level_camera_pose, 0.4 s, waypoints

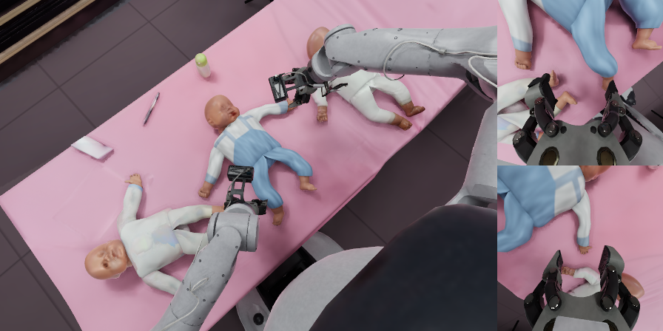R 126 763 429, -42 91 3, -27 -16 95, 71. L 1 801 95, 12 92 37, 99 -9 -8, 94. Camera 924, 0 97 25, 100 0 0
R531691357458591503473484595071 L500700274512592537599491492094

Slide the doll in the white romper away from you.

R531691357458591503473484595072 L492699267513595529593498464094
